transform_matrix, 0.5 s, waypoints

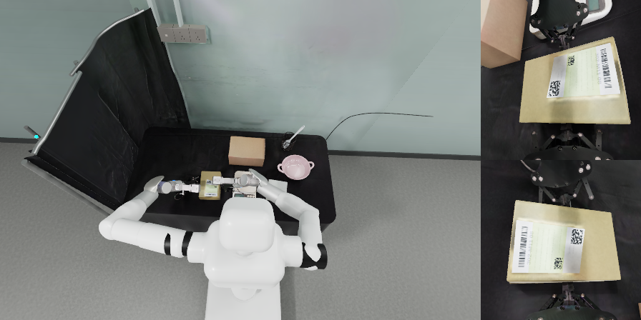R 418 150 35, 18 62 -76, 96 6 28, 0. L 410 287 38, 42 -58 -70, -88 -6 -48, 0. Camera -150 8 1377, 49 3 -87, 9 -100 1
right matrix: -0.220 0.959 0.181 0.418 0.780 0.061 0.623 0.150 0.586 0.278 -0.761 0.035; gripper: 0.000
left matrix: -0.234 -0.877 0.421 0.410 -0.811 -0.063 -0.582 0.287 0.536 -0.477 -0.696 0.038; gripper: 0.000

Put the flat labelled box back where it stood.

right matrix: -0.226 0.958 0.176 0.415 0.775 0.067 0.628 0.145 0.590 0.278 -0.758 0.027
left matrix: -0.238 -0.879 0.413 0.407 -0.807 -0.058 -0.587 0.292 0.540 -0.473 -0.696 0.028
